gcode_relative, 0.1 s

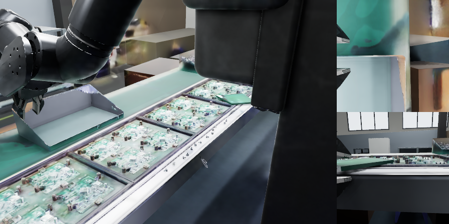R 71 -530 16, 98 0 -21, -21 0 -98, 29. L 525 200 116, 38 -1 -93, -2 -100 0, 39. Camera -260 585 450, 53 -75 -40, -81 -58 0

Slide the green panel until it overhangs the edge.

T1 G91 G1 X0.0 Y0.0 Z0.0 A0.0 B0.0 C0.0 S0.0
T2 G91 G1 X0.0 Y0.0 Z0.0 A0.0 B0.0 C0.0 S38.6
